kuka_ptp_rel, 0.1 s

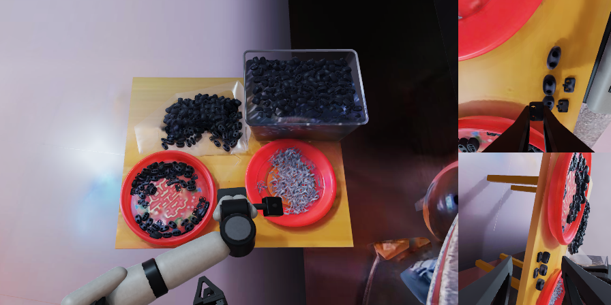R joints -17 49 -90 -124 -55 58 3, 305 -15 56, 78 33 -53, 49 20 85, 45. L joints -39 -6 -63 -70 -39 67 -75, 464 -75 56, 0 1 -100, -99 -10 0, 12. Camera 282 -76 980, 36 1 -93, 2 -100 -1

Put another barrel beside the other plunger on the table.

R: GRIP(44.9)
L: PTP_REL {A1 1.88, A2 -1.58, A3 -0.35, A4 1.21, A5 -0.39, A6 0.03, A7 1.37}
L: GRIP(6.6)
